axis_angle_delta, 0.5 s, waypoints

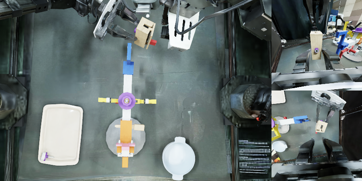R 183 -96 265, 5 24 -97, 99 -14 2, 27. L 215 -34 169, -46 -89 -1, -89 46 3, 37. Camera -3 -2 699, 7 -5 -100, 0 -100 5

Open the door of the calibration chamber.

right position: -0.3 -0.1 -3.4; rotation: 0.23 0.04 -0.97 6.7; gripper: 2.8
left position: 0.1 0.1 0.3; rotation: -0.62 -0.48 0.62 0.5; gripper: 0.0
